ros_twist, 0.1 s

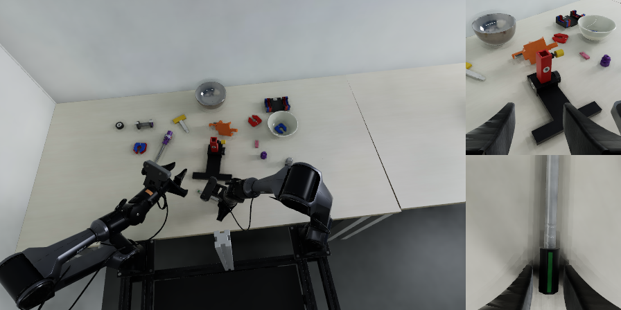R 166 -20 13, 15 17 -97, 87 -50 4, 24. L 238 129 193, 74 -50 -45, -58 -82 -6, 41. Camera -156 -33 998, 47 -3 -88, -9 -100 -1

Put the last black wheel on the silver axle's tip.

right_twist: {linear: {x: 0.001, y: -0.006, z: 0.002}, angular: {x: 0.00, y: 0.00, z: 0.00}}
right_gripper: {position: 0.030}
left_twist: {linear: {x: 0.000, y: 0.000, z: 0.000}, angular: {x: 0.00, y: 0.00, z: 0.00}}
left_gripper: {position: 0.041}
